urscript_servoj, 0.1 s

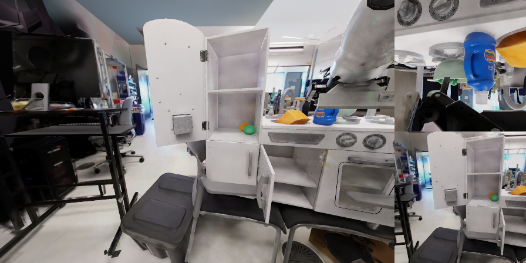R joints -19 12 9 -133 -108 137 137, 589 -212 358, 50 -72 -49, 82 57 -1, 88. Camera 313 370 380, 92 -30 -24, -31 -95 -3
servoj([-0.3378, 0.2126, 0.1639, -2.3195, -1.8845, 2.3878, 2.3918])
rq_move(0)

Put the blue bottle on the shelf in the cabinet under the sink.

servoj([-0.3372, 0.2274, 0.1621, -2.3002, -1.9079, 2.3749, 2.4082])
